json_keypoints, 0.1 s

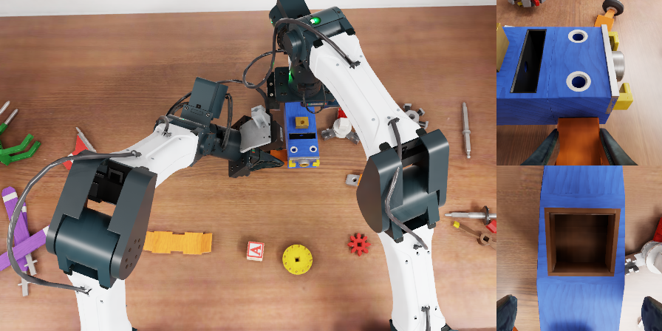R 448 -85 116, 9 -1 -100, 0 -100 1, 82. L 358 -38 76, -3 -85 -53, -100 0 6, 26. Camera 24 20 904, 36 0 -93, -3 -100 -1
{"right": {"points": [437.1, -84.0, 236.0, 447.8, -34.2, 116.0, 448.1, -136.0, 116.9]}, "left": {"points": [361.6, 64.4, 139.0, 334.7, -37.5, 77.3, 380.3, -37.6, 74.4]}}

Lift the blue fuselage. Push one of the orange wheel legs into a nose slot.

{"right": {"points": [419.9, -96.5, 258.3, 430.2, -46.3, 138.5, 434.1, -148.1, 139.4]}, "left": {"points": [361.2, 64.5, 142.1, 347.5, -38.3, 81.0, 367.5, -38.4, 79.9]}}
